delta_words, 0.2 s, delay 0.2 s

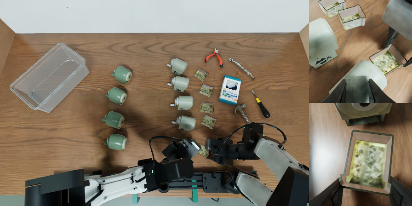R 222 772 63, -62 79 5, 16 6 99, 47. L 116 705 75, 57 63 52, 66 2 -75, 24. Camera 795, -1 94 35, 100 1 0

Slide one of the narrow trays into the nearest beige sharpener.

R left 15 up 1 away 1 tipnear 1 cw 1 tipleft 1 close 11 L left 14 down 25 near 7 tipnear 2 cw 1 tipleft 5 open 1
